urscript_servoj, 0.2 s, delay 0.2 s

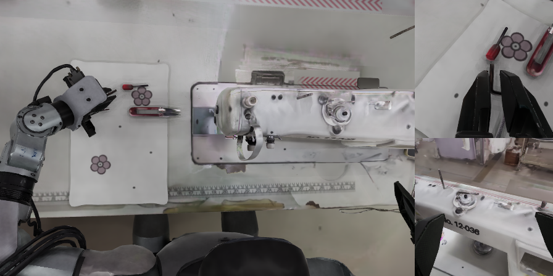R joints 26 -64 -110 -24 79 80 54, 170 -272 308, 87 40 -28, 41 -91 -3, 82. L joints -32 88 -38 4 -59 8 -44, 290 209 39, 43 -63 -65, -82 -57 1, 11. Camera 207 118 752, 1 -15 -99, 5 -99 15
servoj([0.4505, -1.1160, -1.9259, -0.4185, 1.3763, 1.4036, 0.9432]) # right
rq_move(0) # right
servoj([-0.5606, 1.5315, -0.6629, 0.0618, -1.0218, 0.1353, -0.7708]) # left
rq_move(222) # left

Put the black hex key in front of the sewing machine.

servoj([-0.5630, 1.5345, -0.6522, 0.0565, -1.0269, 0.1283, -0.7671]) # left
rq_move(255) # left
